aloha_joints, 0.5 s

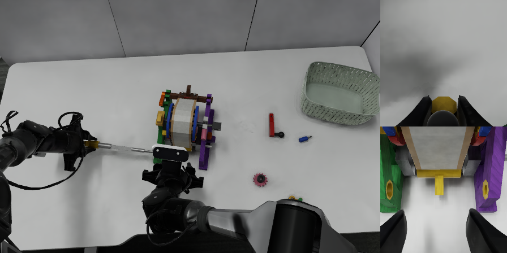R joints 71 125 -82 -51 59 111, 274 49 84, 66 -12 -74, -18 -98 0, 49. L joints 13 105 -52 -43 33 -30, 359 289 53, 30 -32 -90, 92 -17 36, 20. Camera 14 11 861, 43 0 -90, -4 -100 -2
[0.228, 1.826, -0.908, -0.755, 0.575, -0.530, 0.20, 1.242, 2.175, -1.431, -0.898, 1.027, 1.940, 0.49]

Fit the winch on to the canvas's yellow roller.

[0.228, 1.826, -0.908, -0.755, 0.575, -0.530, 0.00, 1.141, 2.217, -1.463, -0.848, 0.931, 1.837, 0.22]
